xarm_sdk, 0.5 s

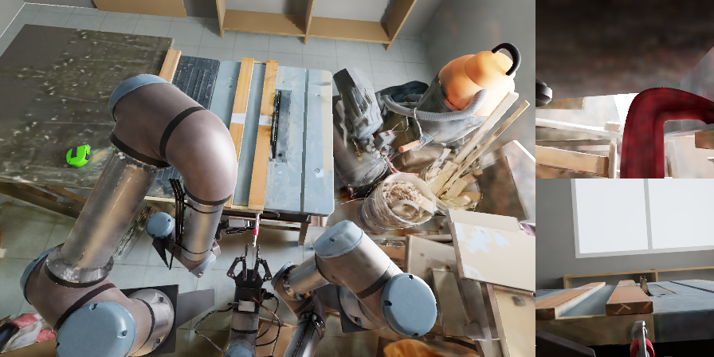R 164 8 -19, 99 -17 0, -17 -98 -6, 30. L 246 -1 -67, 3 -100 0, 2 0 100, 27. Camera 74 4 751, 39 -8 -92, -8 -100 5
right.set_servo_cartesian([163.6, 8.4, -19.0, -88.7, -86.6, -100.9])
right.set_gripper_position(290)
left.set_servo_cartesian([245.5, -0.9, -66.8, 90.2, 0.9, 1.8])
left.set_gripper_position(264)

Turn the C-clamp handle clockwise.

right.set_servo_cartesian([169.9, 7.0, -18.6, -89.8, -86.1, -99.8])
right.set_gripper_position(0)
left.set_servo_cartesian([245.4, -0.6, -66.8, 90.2, 0.9, 1.8])
left.set_gripper_position(1)
